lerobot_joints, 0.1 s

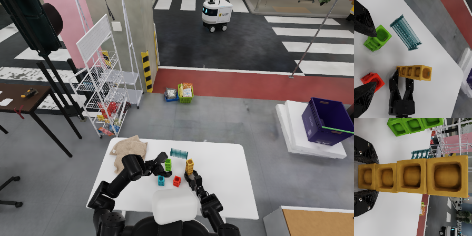R joints 0 -19 26 -94 -16 12 -2, 526 -86 21, 85 36 -37, 39 -92 0, 44. L joints -37 34 -25 -127 58 89 3, 466 61 203, 44 -49 -75, -79 -61 -7, 82. Camera -74 -26 1335, 66 4 -75, 8 -100 1
{"right_j1.pos": -0.2, "right_j2.pos": -19.3, "right_j3.pos": 25.9, "right_j4.pos": -94.3, "right_j5.pos": -16.4, "right_j6.pos": 12.3, "right_j7.pos": -1.8, "right_grip.pos": 48, "left_j1.pos": -36.8, "left_j2.pos": 34.2, "left_j3.pos": -25.4, "left_j4.pos": -127.2, "left_j5.pos": 57.8, "left_j6.pos": 89.3, "left_j7.pos": 3.2, "left_grip.pos": 90}

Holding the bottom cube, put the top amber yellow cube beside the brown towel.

{"right_j1.pos": -0.3, "right_j2.pos": -19.6, "right_j3.pos": 26.3, "right_j4.pos": -94.3, "right_j5.pos": -16.8, "right_j6.pos": 12.2, "right_j7.pos": -2.2, "right_grip.pos": 41, "left_j1.pos": -63.9, "left_j2.pos": 27.0, "left_j3.pos": -47.1, "left_j4.pos": -104.9, "left_j5.pos": 66.5, "left_j6.pos": 89.0, "left_j7.pos": 1.5, "left_grip.pos": 85}
